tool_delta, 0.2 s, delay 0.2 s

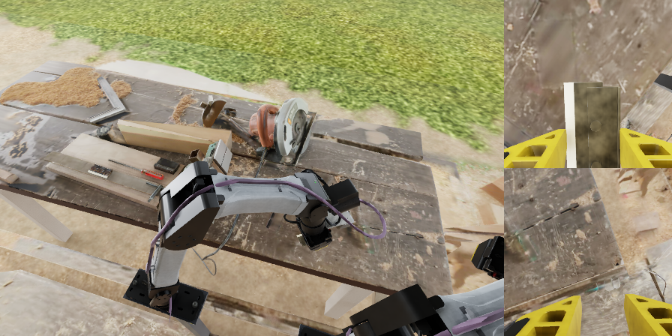R 466 511 180, 26 87 41, 84 1 -55, 29. L 168 676 314, 22 97 10, 33 2 -94, 34. Camera 777, 0 78 63, 100 0 0

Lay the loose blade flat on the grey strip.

R500500500500500500501 L478457456507512470466
